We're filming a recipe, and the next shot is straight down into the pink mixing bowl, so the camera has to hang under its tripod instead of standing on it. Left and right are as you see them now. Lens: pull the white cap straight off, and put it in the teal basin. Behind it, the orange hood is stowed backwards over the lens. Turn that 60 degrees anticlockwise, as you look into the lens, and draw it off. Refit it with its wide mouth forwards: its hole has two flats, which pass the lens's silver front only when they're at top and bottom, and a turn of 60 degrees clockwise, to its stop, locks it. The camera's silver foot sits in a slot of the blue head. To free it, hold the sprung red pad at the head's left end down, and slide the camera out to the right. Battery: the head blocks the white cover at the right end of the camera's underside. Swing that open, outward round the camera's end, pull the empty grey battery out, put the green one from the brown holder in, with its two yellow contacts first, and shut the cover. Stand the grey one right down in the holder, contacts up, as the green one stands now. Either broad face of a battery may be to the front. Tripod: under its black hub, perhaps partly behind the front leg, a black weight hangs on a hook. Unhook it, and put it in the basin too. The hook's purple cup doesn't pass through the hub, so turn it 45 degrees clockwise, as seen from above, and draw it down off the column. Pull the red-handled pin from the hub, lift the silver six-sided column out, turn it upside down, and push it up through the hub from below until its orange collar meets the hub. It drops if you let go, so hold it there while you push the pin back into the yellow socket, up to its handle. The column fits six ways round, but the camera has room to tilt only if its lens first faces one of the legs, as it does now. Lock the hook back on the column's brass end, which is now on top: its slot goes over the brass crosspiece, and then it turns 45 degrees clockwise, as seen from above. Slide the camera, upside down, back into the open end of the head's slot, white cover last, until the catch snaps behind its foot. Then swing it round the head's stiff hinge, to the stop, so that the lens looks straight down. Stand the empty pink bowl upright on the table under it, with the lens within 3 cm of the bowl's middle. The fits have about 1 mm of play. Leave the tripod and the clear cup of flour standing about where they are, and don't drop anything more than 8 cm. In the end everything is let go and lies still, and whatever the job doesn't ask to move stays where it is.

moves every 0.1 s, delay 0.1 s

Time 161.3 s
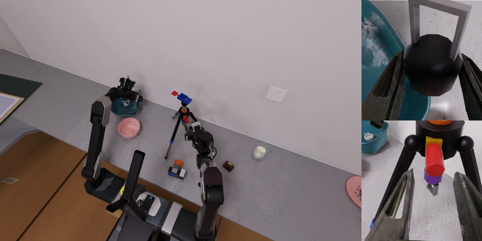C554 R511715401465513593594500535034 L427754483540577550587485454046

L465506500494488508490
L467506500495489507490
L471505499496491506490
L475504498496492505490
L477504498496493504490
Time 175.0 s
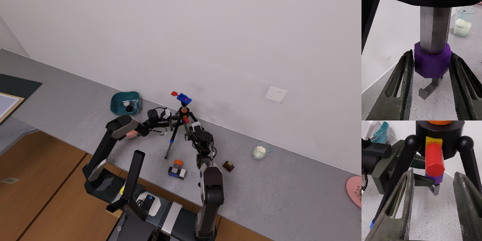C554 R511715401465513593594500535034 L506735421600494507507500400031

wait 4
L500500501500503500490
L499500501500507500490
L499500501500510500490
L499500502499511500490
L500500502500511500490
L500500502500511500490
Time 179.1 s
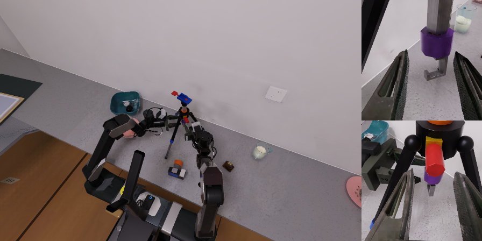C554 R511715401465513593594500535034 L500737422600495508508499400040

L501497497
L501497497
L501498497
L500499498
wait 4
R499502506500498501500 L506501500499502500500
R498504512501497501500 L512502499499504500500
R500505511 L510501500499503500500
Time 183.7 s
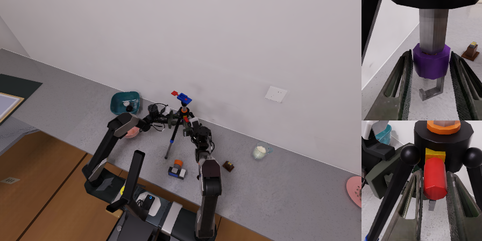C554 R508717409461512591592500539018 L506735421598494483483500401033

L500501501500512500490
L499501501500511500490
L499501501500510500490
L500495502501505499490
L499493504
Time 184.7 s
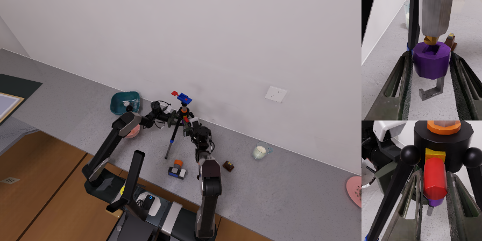C554 R508717409461512591592500539018 L506740421593495464464498407033

L499501501
L499500501
L498499501
L498497501
L498495501
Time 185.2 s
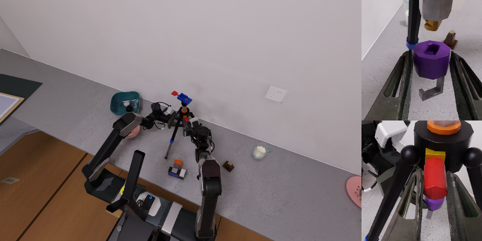C554 R508717409461512591592500539018 L506742421593495464464498407033

L498494501
L498493501
L498493501
L499493501
L499496501
L499496500
L499497500
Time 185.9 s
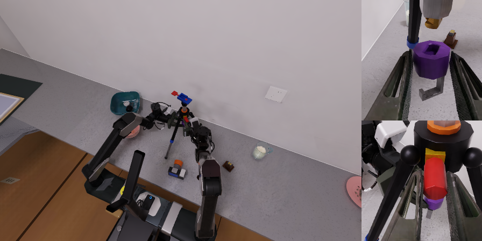C554 R508717409461512591592500539018 L505742421593495464464498407033

L500497500
hold
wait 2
R502500497 L491499502501497504490
R504499495 L482497505503493508490
R505499493 L471495507503489512490
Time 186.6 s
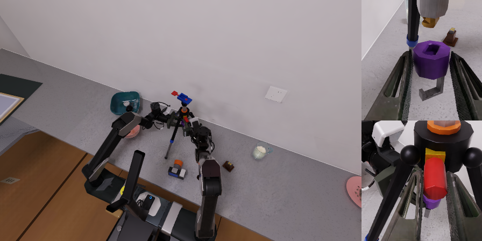C554 R508717409461512591592500539018 L504742421594498466466499406033

R505499492 L465495507503488514490
R505499491 L467504504501489517490
R506499491 L472511503500490517490
R506499491 L481522498497493518490
R506499491 L487531495495495519490
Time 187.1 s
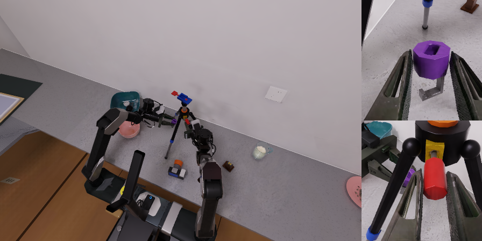C554 R510717405461512591592501539018 L488746424595528485486496401033

R505499491 L491528493496498516490
R505499492 L493522493497500512490
R504499494 L494519494497500510490
R503499496 L494520493497500510490
R502499498 L489525489497501514490
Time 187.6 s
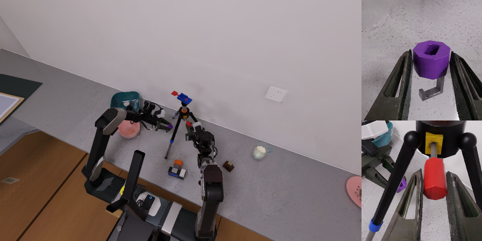C554 R511717402461512591592501539018 L483756423588546486491488401033

R502499499 L484529484496501518490
R502499499 L490520488497501513490
R502499499 L488517486497503512490
R502499499 L482521483497504516490
L486517486497503512490
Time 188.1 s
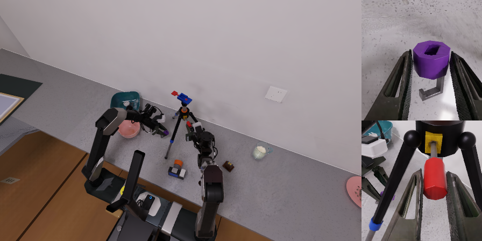C554 R511717402461512591592501539018 L475766417573566483493483402033

L485514485497504512490
L478516481496505516490
L483513484496504512490
L483510484497505511490
L476511480496506515490
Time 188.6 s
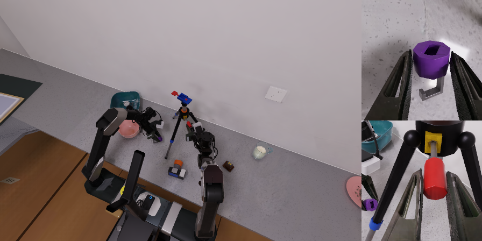C554 R511717402461512591592501539018 L466773410556579475491476403033

L481508483496505512490
L481505483496506511490
L475505480496508514490
L480504483496506511490
L480501483495507511490
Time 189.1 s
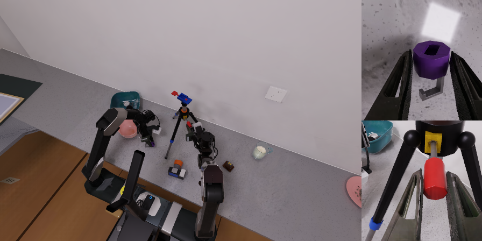C554 R511717402461512591592501539018 L454775402534588466488468406033

L473499480495509514490
L480500484495507511490
L482499485495507509490
L479500485495508510490
L481500486496506509490
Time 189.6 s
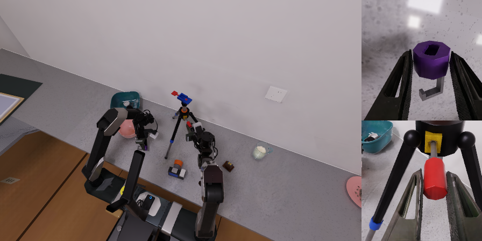C554 R511717402461512591592501539018 L443774396513589457484459410033

L490508491497504506490
L494513494498503503490
L494516495498502503490
L496513496499501503490
L497510498
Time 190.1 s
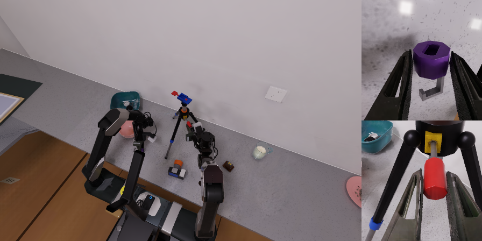C554 R511717402461512591592501539018 L438778393505589454483455412033

L499510498
L499510498
L499510498
L499508498
L499507499
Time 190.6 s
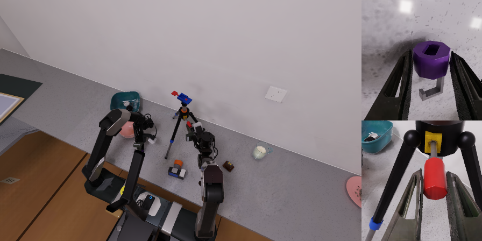C554 R511717402461512591592501539018 L438782393504589454483455412033

L499506499
L499504499
L499503498
L499502498
L499502499
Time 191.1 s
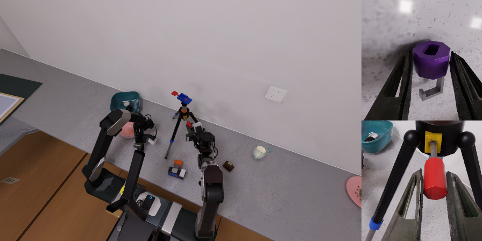C554 R511717402461512591592501539018 L438783392504589454483455412033

L500502499
hold
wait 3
R500500500501500500517 L500500500500501500514
R500500500500500500517 L500500500500501500513
R499500501500500500513 L500500500500500500511
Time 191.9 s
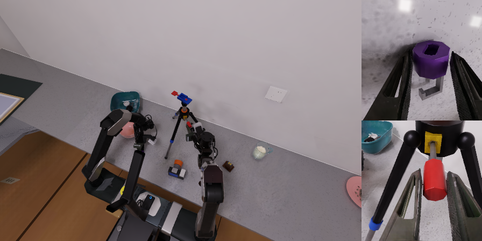C554 R511717402461512592592500539033 L437783392503588454483455413044

hold
hold
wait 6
R504498491 L501487500
R509497482 L502474501500499499500
R513494477502502498500 L506469504501499494490
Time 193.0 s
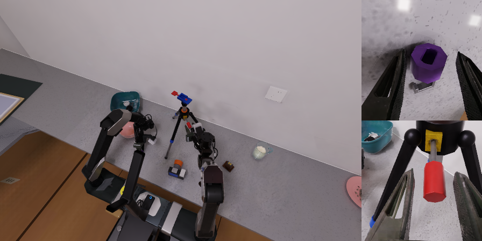C554 R512717399461512591592501539034 L437780392502588453483454413045

R515490477504504497500 L509469507503500490490
R509486487507507495500 L514479510505499486494
R505482497510510494500 L518488513506499483500
R499481503512510494500 L519491515507499481500
R498482506511511494500 L518491515507499481500
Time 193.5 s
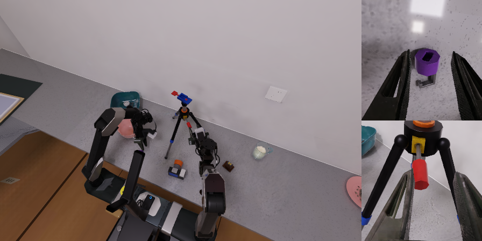C554 R517710395474504596596489527034 L445771396521588458474464410036

R495483510511512495500 L517487515508500481500
R492484514510513496500 L517485514508501482500
R488485516510513497500 L516483514508501482500
R486486516510513498500 L515483514509501482500
R484490513508514500500 L512481513509501482500
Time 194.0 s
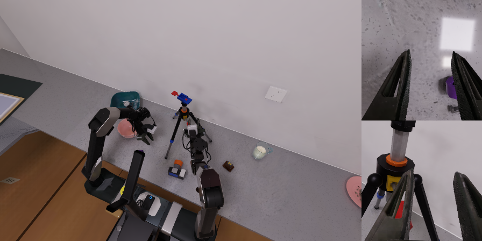C554 R516699400502483599597478494034 L455764403551580469463488408036

R482493512507515501500 L511479512510502482500
R479495510506514502500 L510477512510503483500
R478499509505514503500 L509476511510503483500
R476504507503514505500 L508475511511503483500
R474509506502515507500 L506474509511503483500
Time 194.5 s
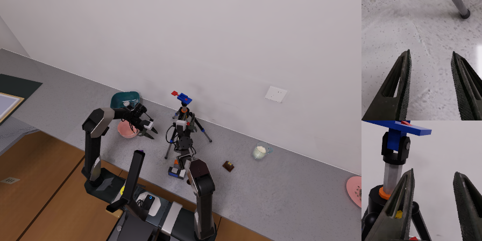C554 R510695404533473591591485462034 L462753408573565477458516411036

R470515509500514508500 L504473508511503484500
R467519513499513509500 L503473507512504484500
R468523517497511509500 L502472505512504484500
R471525518496509509500 L501472504512504485500
R488518521497506505500 L499471502513505485500
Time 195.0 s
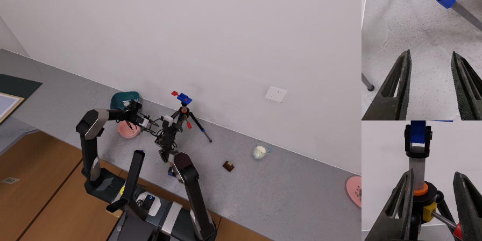C554 R500700408557481580581499442034 L465742411586547481459541419036

R502509525498503502500 L498471501513505485500
R510504519 L496472500513504486500
R511499511 L495472499514504487500
R505500505 L493472496515505487500
R502500502 L492472495515506487500
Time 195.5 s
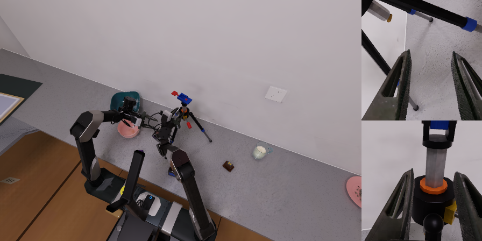C554 R500703415561485578579500438034 L464728410594529481466568435036

L491473494514505487500
R501500501 L491474493514505488500
L490475491515506488500
L489475490516505488500
L488478488516505489500
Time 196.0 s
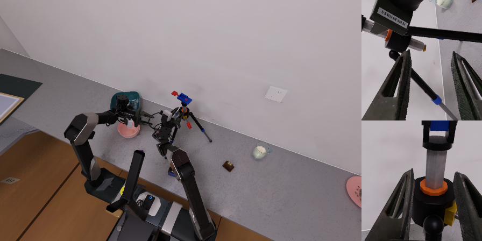C554 R500703416561485578579500438034 L461714406596511475480590460036

L487478487516506489500
L487481487515505491500
L488485489513504492500
L490487490510503494500
L492491492509502495500
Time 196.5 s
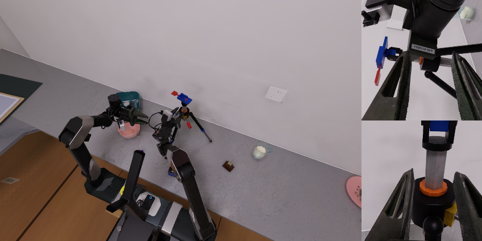C554 R501703416561485578579500438034 L456705400595502467492598484036

L493493493508502496500
L493494494506502497500
L494495495505502497500
L494495495506502497500
L495497496504501498500
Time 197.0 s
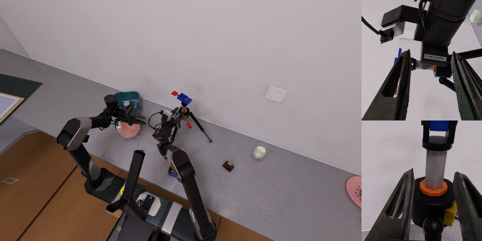C554 R501703416561485578579500438034 L453702397593500464498600495036

L496496496503500499500
L496496496503501498500
L496497497
L497500499
hold
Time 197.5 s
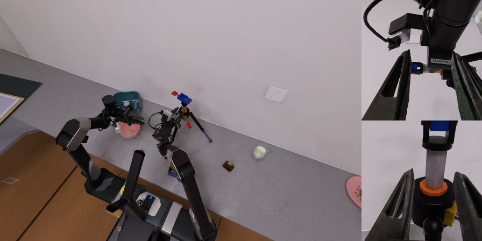C554 R501703416561485578579500438034 L452701396593499462500600499036

hold
hold
hold
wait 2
R504498505
R508496510
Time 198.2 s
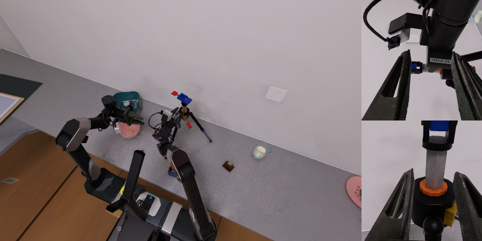C554 R501703416561485578579500439034 L452701396593499463500600499036

R508497508
R508498507
R506499507
R507498507
R505499505
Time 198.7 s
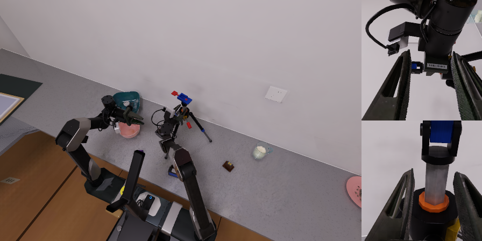C554 R504701420561485578579500439034 L452701396593499463500600499036

R504499504
R503499505
R504499506
R504499504
R503500503
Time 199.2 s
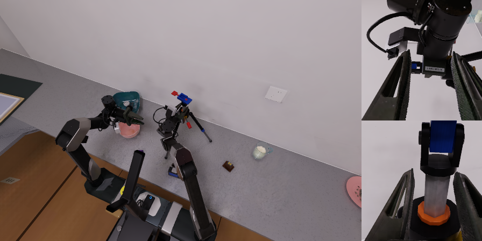C554 R506701422561485578579500438034 L452701396593499463500600499036

R502500503
R501500502
hold
R500500500500500500490
R500500500500500500490
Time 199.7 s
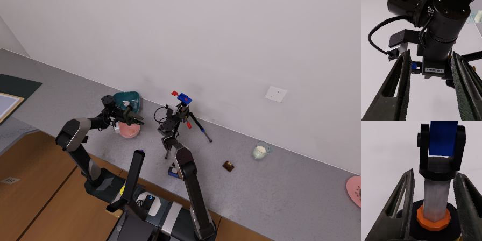C554 R507701423561485578579500438032 L452701396593499463500600499036

R500500500500500500494
hold
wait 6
R499496499
R499493498
R499491498
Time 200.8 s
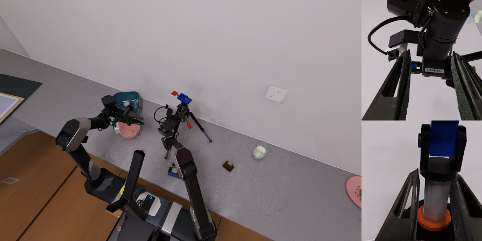C554 R507700423561485578579500438024 L452701396593499463500600499036

R499491499
R499490499
R499490499
R499490498
R499490497
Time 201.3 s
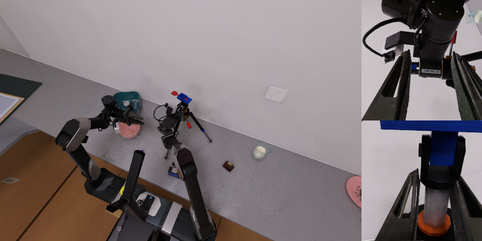C554 R507699424561486578578498438024 L452701396593499463500600499036

R500490497
R500490497
R500490497
R500490497
R500490497
R500491497
R500491498
R500492498
hold
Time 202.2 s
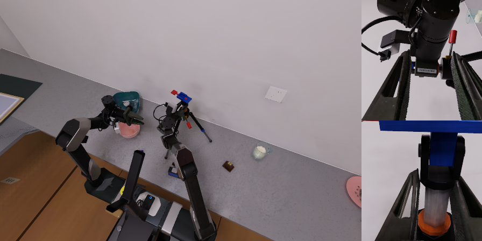C554 R506696423561485578579500438024 L452701396593499463500600499036

R499504501
R499504501
R500504501
R500504501
R500503501
R500502500
hold
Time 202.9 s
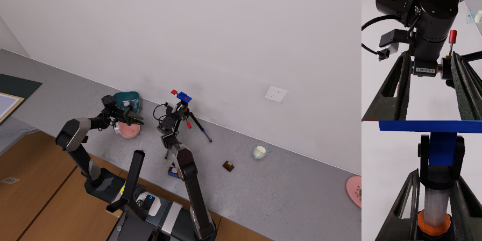C554 R506696423561485578579500438024 L452701396593499463500600499036

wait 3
R500497500
R500493500
R501490500
R501487499
R501486499
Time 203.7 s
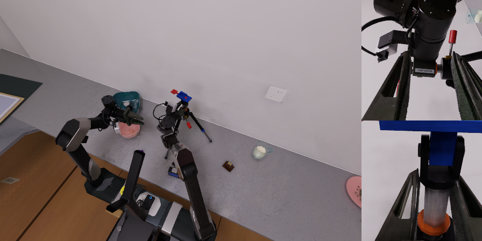C554 R506695423561486578579498438024 L452701396593499463500600499036

R501486498
R500486498
R500486499
R500484499
R501483499
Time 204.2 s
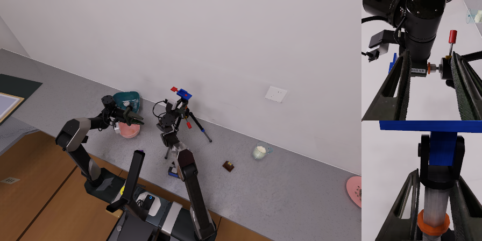C554 R506691423561486578579499438024 L452701396593499463500600499036

R500483499
R500484499
R500484499
R500484500
R499483500501500500476
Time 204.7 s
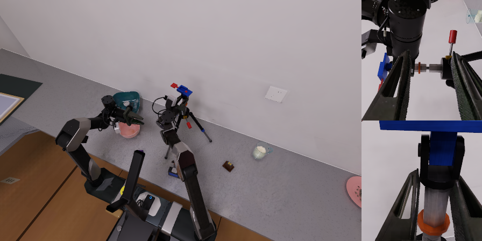C554 R506684423561486578579499438024 L452701396593499463500600499036

R499483500501500500476
R499483500501499500482
R499483500501499500481
R499486500501499500481
R498489500
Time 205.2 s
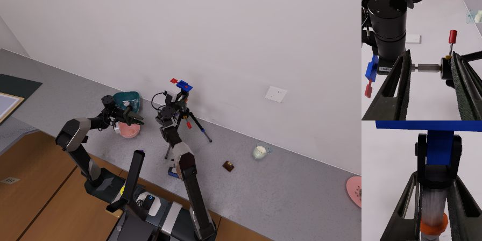C554 R507676423561485578578499438020 L452701396593499463500600499036

R498495501
R498498501
hold
hold
hold
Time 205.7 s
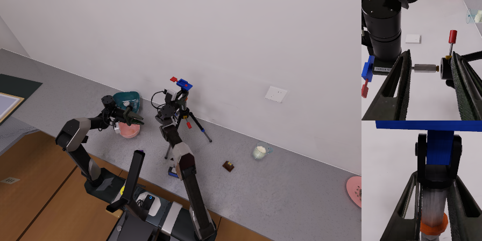C554 R507675423561485578579499438020 L452701396593499463500600499036

hold
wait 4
R497495495
R494491490
R490487490503497502490
R490485492506493504490
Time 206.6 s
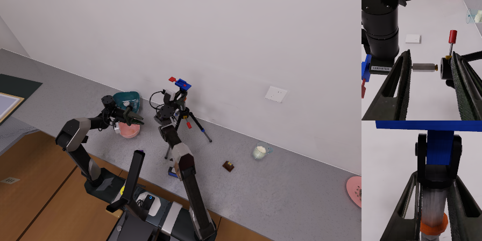C554 R504672421560485579580499440020 L452701396593499463500600499036

R493489500508489505490
R496492506509487505490
R498495508509486506490
R500498508508485507490
R499499505506485507490
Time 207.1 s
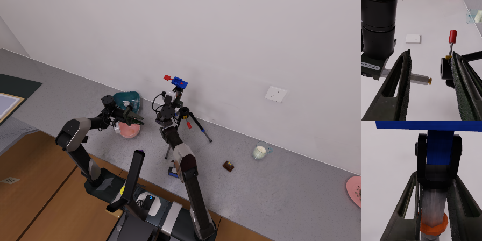C554 R499670424542478588591514461020 L452701396593499463500600499036

R499499503505485508490
R498499502505485509490
R498500501504485509490
R497502500502485509490
R497503499501485509490
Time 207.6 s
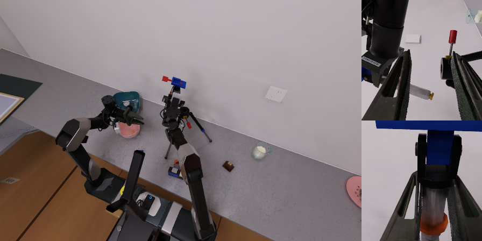C554 R494672427517475595595531491020 L452701396593499463500600499036

R498503497501485510490
R498504496500485510490
R498505494499486510490
R498505493498486510490
R498505492497486511490
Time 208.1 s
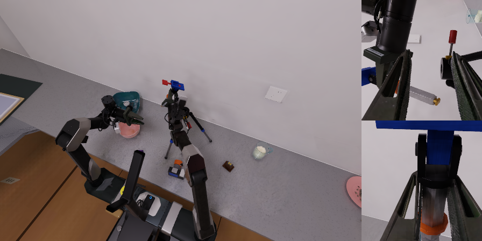C554 R489677426490478597585549520020 L452701396593499463500600499036

R499506491497486511490
R499507489496487510490
R499508489495487510490
R499507487494487511490
R499507487493488511490
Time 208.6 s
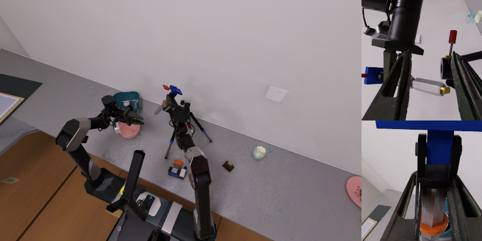C554 R485683422470483594567566534020 L452701396593499463500600499036

R499507486493488510490
R499508485493487510490
R500509484492488510490
R501509483491489510490
R501508482490489510490
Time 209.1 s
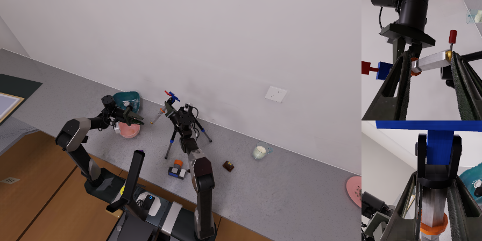C554 R482689415450490586544582536020 L452701396593499463500600499036

R501508481490489509490
R501509481490490509490
R501510480489490509490
R501510479489490509490 L511500497
R502509479488490509490 L521500494
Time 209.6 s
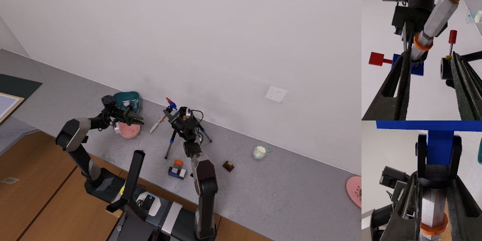C554 R480695405433496574521595525020 L452701396593499463500600499036

R502508479488491508490 L529500488
R503507481490492507490 L530501488
R503505486493494505490 L524502489
R503504490495497503490 L520502491
R503503491495497503490 L517501493
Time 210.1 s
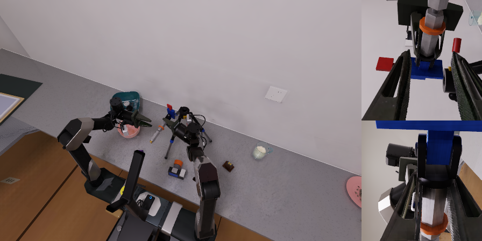C554 R479700396422499563506599509020 L463701392593499464500600499036

R502502492495497503490 L516501493
R503501494497498502490 L513502495
R503501495497499502490 L511502495
R503502496497499502490 L510502496
R502500498 L507502497
